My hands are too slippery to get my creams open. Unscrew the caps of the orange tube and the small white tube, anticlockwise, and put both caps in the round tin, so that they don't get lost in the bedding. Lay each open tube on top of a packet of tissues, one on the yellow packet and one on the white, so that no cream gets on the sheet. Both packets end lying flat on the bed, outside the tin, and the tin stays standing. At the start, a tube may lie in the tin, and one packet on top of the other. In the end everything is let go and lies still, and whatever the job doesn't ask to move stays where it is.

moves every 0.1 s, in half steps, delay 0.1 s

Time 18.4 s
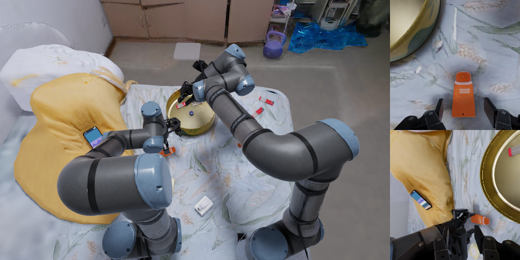C557 R482697415432571481568571519044 L461752387507600502534499406065

L510562498
L510562498
L509550499
L506538498
L504524499500498500460
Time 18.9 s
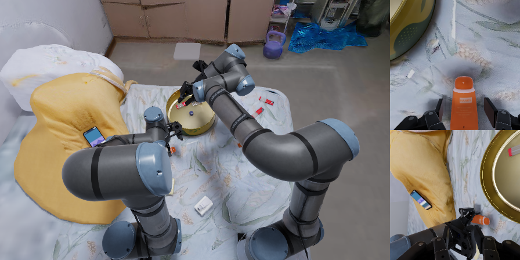C557 R482697415432571481568571519044 L462760387507600502534499406065

L502514499500498500460
L502506499500498500460
L502504499
L500490497499500498460
L499478498500500497461
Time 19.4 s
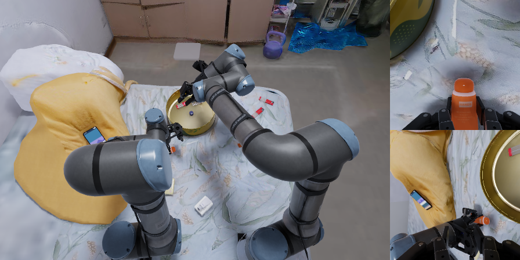C557 R482697415432571481568571518044 L462762387507600502535499406039

R488514496 L496440512505502482461
R475526493 L493404529510504466461
R446556486 L488366560519508443490
R422582479 L485342584526510423490
R419586479 L482330603532512409490
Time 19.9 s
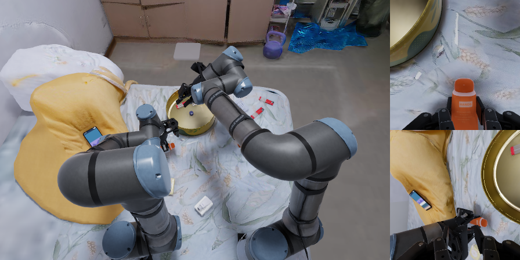C557 R479700414432570481568571518044 L462753389520598504533497406039

R423580478 L479324617534510403490
R445558485 L481344606533508415490
R466536490 L481368591528506429490
R482520495 L486408564520504452490
R492510499 L489442540514502471490
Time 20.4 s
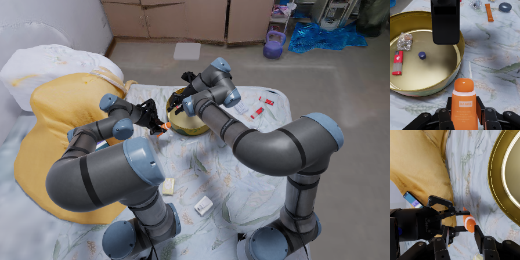C557 R469711411432571481568571518044 L460730404561578515527498404039

R497506500 L493468522509500484490
L495484511504500492490
L497492507
L498494504
L500496503
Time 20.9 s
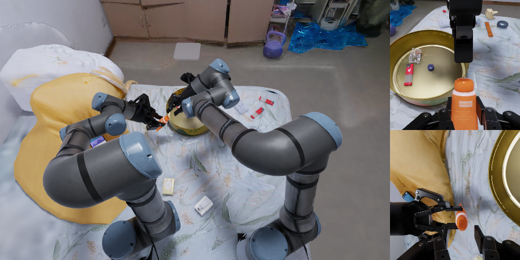C557 R469712411432571481568571518044 L459725408568571518526499403039

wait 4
R494504499
R489510495502500499500
R480524492503500498500
R469536487506500498500
R466540487
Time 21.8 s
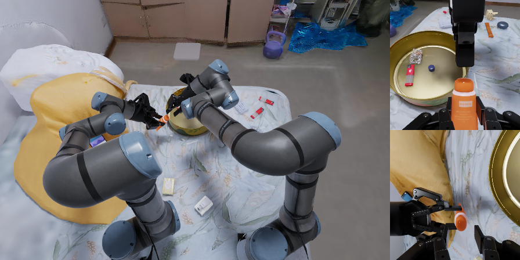C557 R468713410432571482568570519044 L459725408568571518526499403039

R465540488
R471532491502502499493
R478524493502502499493
R485514496502500499460
R490508497500500500460
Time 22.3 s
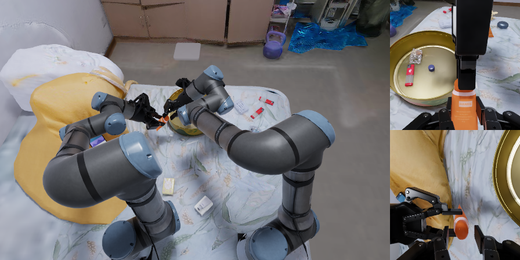C557 R463718409432572483569570520042 L459725408568571518526500403039

R494504499500500500460
R497502500500500500463
R497502500511488502473
R499500498522476507477
R499500498550446512477
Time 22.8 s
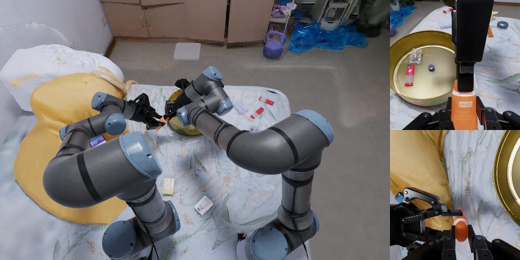C557 R462719409433572483569569522023 L459725408568571518526500403039

R500500500573422517477
R500500500594400522490
R500498500606386526490
R500498500614378527490
R502498499618374529490
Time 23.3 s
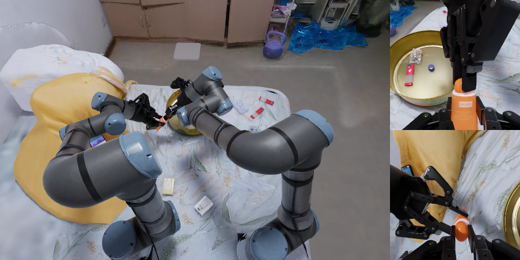C557 R463719409433572483543557570023 L459725408568571518526499403039

R502498499618372529490
R503496500621370530490
R506492501612380527490
R511488502603390525490
R521478505577416519490
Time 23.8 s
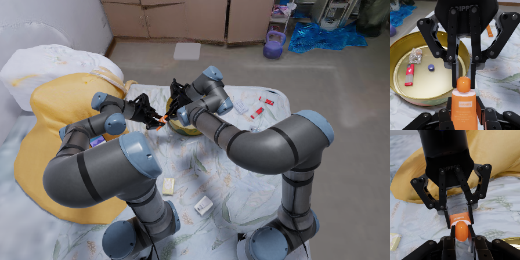C557 R463719409433572483481505598023 L459725408568571518526499403039

R530468508554442514490
R530464508532466507490
R530464508518482505490
R522472507508492501490
R513480505504496502490
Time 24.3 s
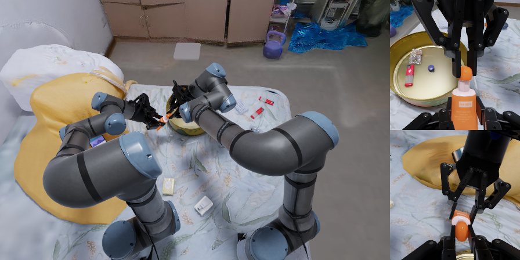C557 R467715410433572483454477586023 L459725408568571518526499403039

R508486504
R504490502
R503492500
R501492502
R500494500
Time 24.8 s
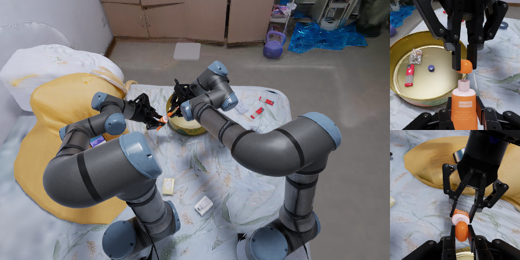C557 R468714410433572483453476585023 L459725408568571518526500403039

R500494500
hold
hold
hold
hold
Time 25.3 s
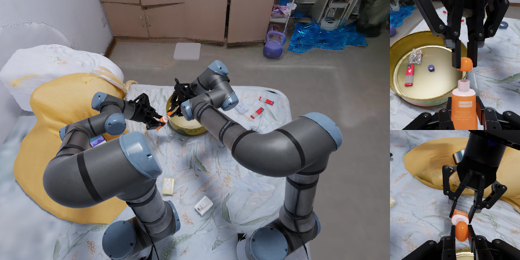C557 R468713410433572483453476585023 L459725408568571518526500403039

hold
R512508511500506490490 L500506483507510507490
R524514520501512480490 L502510464514520517490
R545542547501526456490 L509522418531548537490
R562566567501538436490 L515532379545574554490
R569598584504552419490 L520540344554600567490
R571624594506562408490 L523544320558618576490
R564642592512568406490 L523546306555632579490
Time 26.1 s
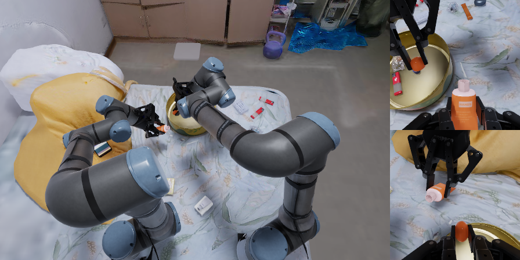C557 R475720418450586492461486591023 L460728395557581514497519402039

R558652589517572405490 L522548299548640579490
R545632571520562420490 L521552297540648577490
R533612555518550436490 L520556295530654574490
R521576534513534456490 L517566305519654569490
R512548521509520474490 L516574313510654566490
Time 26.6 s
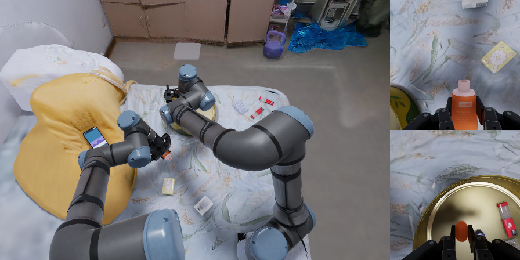C557 R483740429493599509488491599023 L464735366526596505425524439039

R507526510504510485490 L511572348502630555490
R503514505503506493490 L508566382498606546490
R501508502 L505548423496572529490
R500506500 L502532454498544518490
R500506500 L502518474497524510490
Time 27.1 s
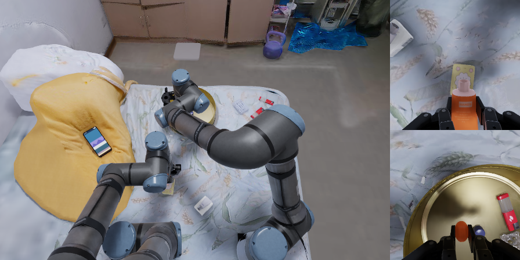C557 R484744431502599512494488599023 L465745345500600499400500497039

R500504500 L500510486499512506490
L500506490
L501504494
L499504496
hold
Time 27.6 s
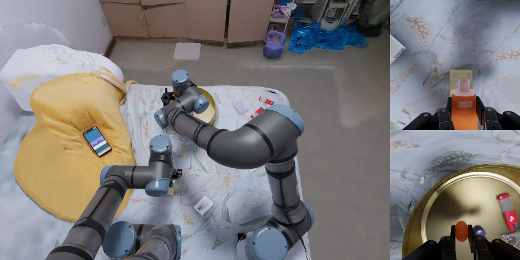C557 R484745431502599512495488599023 L466746343496600498400496505039

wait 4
R501508502 L503506500501498502490
R501518502 L506512498502498506490
R501542504 L506532498501498509490
R500562507 L505550497501500509490
R501568509 L502560496500500507490
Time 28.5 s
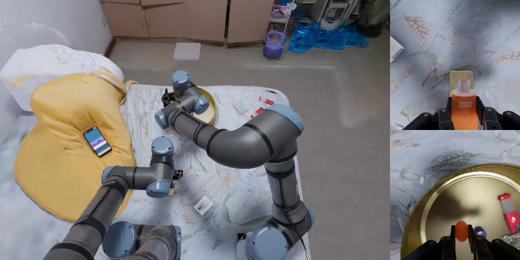C557 R484747432502599512495488599023 L466748342494600499400494504039

R501568509 L499566498
R502554506 L498556497
R501540504 L499544498
R501526502499500498515 L499528498500500500522
R501514502499500498515 L499516498500500500522
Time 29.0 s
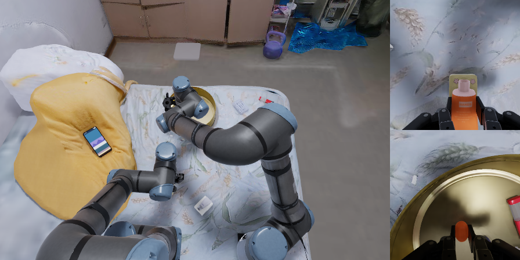C557 R484755433502599512495488599023 L466757342492600499400492504039

R500496500499500498516 L502494499500500500523
R499480498500500500516 L503474500500500500523
R498436494500500500531 L506424501500500500534
R498394490500500500516 L510376503500500500518
R496348483500500500540 L511362502500500500527
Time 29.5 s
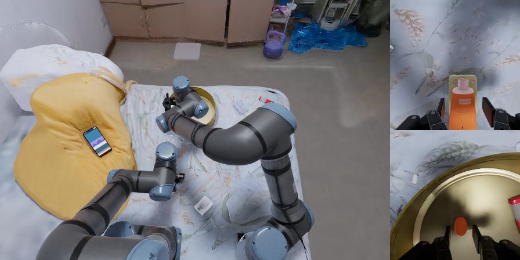C557 R484754432503599511495489599038 L466755342492600498400492504061

R492318479500500500539 L513362501500500500527
R493328480501500502540 L509396499500500500512
R495350482503500500534 L506432498501500502510
R495394486503500500525 L504460499
R497434492502500499510 L503480500
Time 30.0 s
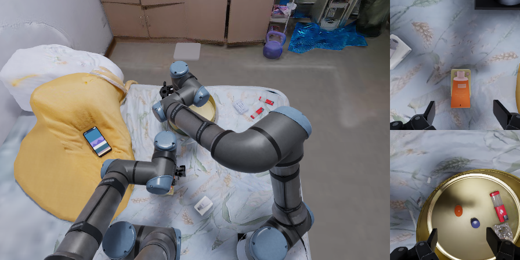C557 R484731430502599511494489599080 L467738342492600498400492504088

R499462496500500500505 L501488502
R499480498 L501494502
R499488498 L501496502
R498492501
R498494501
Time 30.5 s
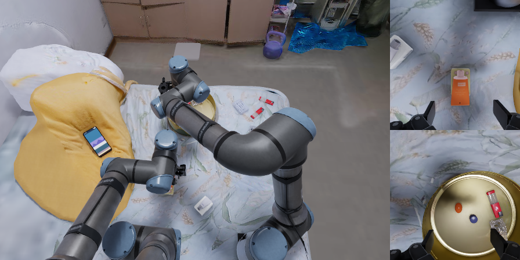C557 R484725429503599511494489599087 L468736342491600499400491504088

hold
hold
hold
hold
hold
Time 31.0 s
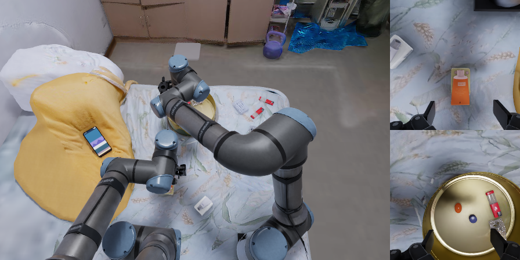C557 R483724429502599511494489599087 L468735342491600499400491504088

hold
hold
hold
hold
hold
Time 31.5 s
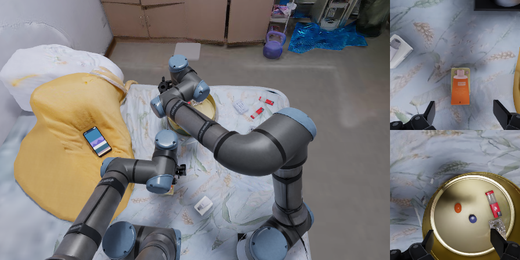C557 R483724429502599511494489599087 L468735342491600499400491504088

hold
hold
hold
hold
hold
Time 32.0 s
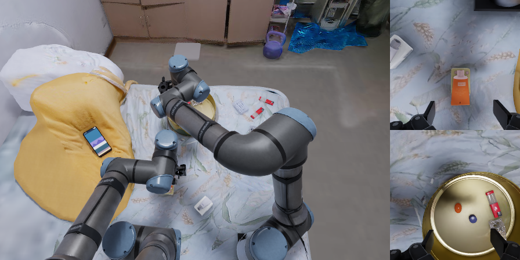C557 R483725429502599511494489599087 L468736342491600499400491504088

done
